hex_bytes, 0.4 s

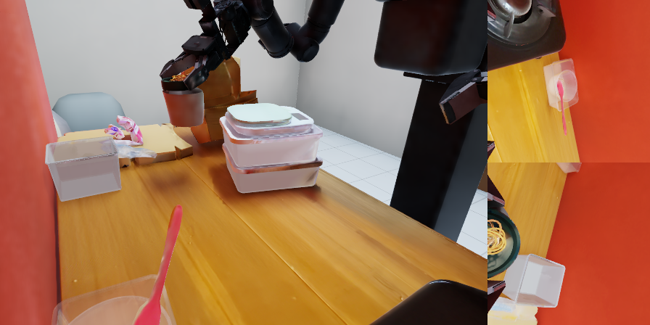R -144 118 672, -55 58 -60, -74 -2 67, 75. L 208 88 248, -80 58 -17, -21 -1 98, 107. Camera 341, 1 41 91, 100 -2 0

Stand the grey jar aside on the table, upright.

5F59E1B5A5FA80D9827C4800800800800800800000
